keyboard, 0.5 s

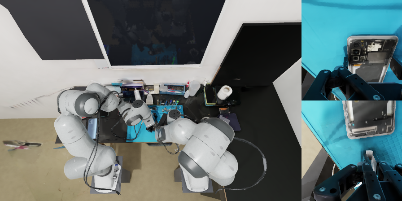R 153 1186 332, 9 100 -4, 46 0 89, 10. L 15 1194 388, 32 94 -12, 36 0 93, 73. Camera 1203, -1 89 46, 100 2 0

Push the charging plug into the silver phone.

R> a9 f1 w10 i2 q6 j5 x10 L> r2 x39
